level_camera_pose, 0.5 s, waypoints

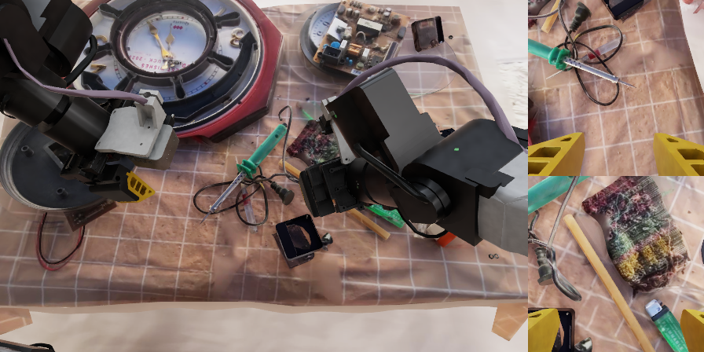R 104 470 223, -14 89 43, 94 -1 34, 78. L -149 420 209, 51 85 -12, -23 0 -97, 44. Camera 556, -1 90 43, 100 2 0
R526617306486589543594499534078 L463605302551585488477500403044

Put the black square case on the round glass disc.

R516618294487591538595500532079 L463605302551585488477500403043
